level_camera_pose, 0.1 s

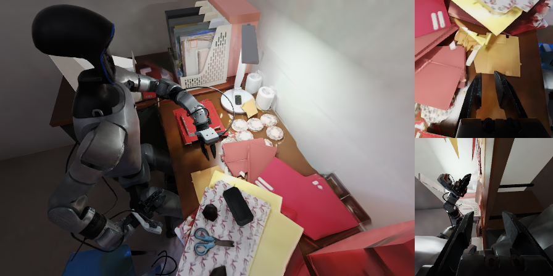R -164 640 224, 67 8 74, -9 100 -3, 47. L 13 590 351, 27 70 -66, -92 -2 -40, 19. Camera 647, 0 80 60, 100 0 0
R459660306567508574491600497047 L503647338527570434408498460019

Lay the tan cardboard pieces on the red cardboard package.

R459660306567508574491600497046 L503647336526570434407500462018
